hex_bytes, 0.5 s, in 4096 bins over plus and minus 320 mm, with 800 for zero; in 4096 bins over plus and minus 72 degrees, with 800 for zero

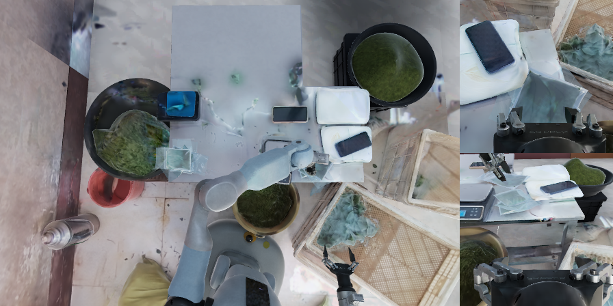R 459 1120 -301, 8 59 80, 100 -1 -9, 104. L 387 1133 59, 49 87 -9, -18 0 -98, 65. Camera 1253, -1 99 10, 100 1 0

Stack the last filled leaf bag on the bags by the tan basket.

8008008008008008000007857FB8D0800800800662
